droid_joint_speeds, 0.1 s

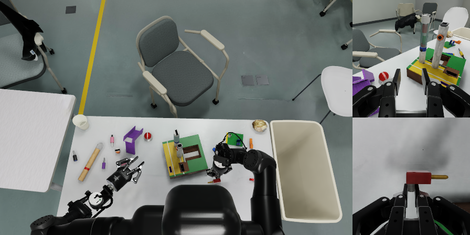R joints 80 -4 -43 60 -20 40 -21, 286 -171 61, -21 -4 -98, -27 96 2, 14. L joints 3 54 -39 -99 -44 -30 3, 308 227 201, 76 -60 -26, -62 -78 0, 38. Camera 28 29 1372, 41 3 -91, 6 -100 0

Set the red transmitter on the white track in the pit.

[0.12, -0.23, 0.11, 0.50, 0.66, -0.53, -0.37, 1.00, 0.00, 0.00, 0.00, 0.00, 0.00, 0.00, 0.00, 0.57]
